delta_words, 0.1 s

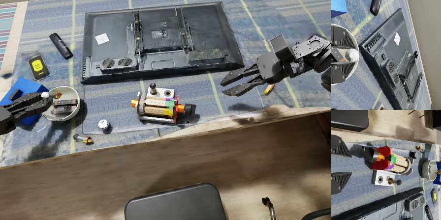R 212 549 316, -72 70 -6, -8 0 100, 28. L -416 561 281, 47 51 72, 84 -1 -54, 24. Camera 691, 0 92 39, 100 0 0

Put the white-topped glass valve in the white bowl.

R right 0 tipaway 0 open 1 L left 1 down 6 tipaway 0 close 24
